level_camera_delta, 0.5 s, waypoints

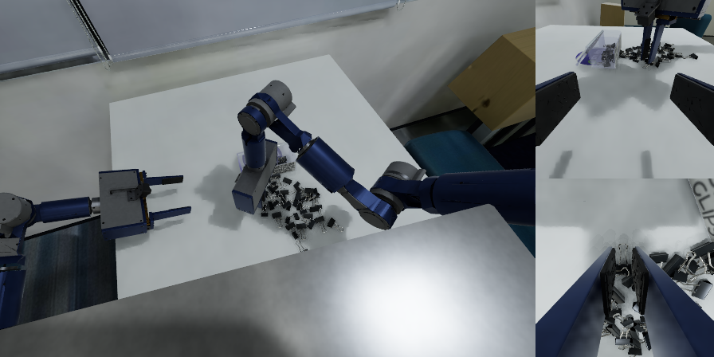R -25 622 310, 1 100 0, 36 0 93, 14. L -219 570 302, 87 35 34, 36 0 -93, 86. Base. Head -14 58. Camera 655, 0 85 52, 100 0 0

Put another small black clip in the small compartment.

R493505502500500500501 L500500500500500500500 B500500500 E500499
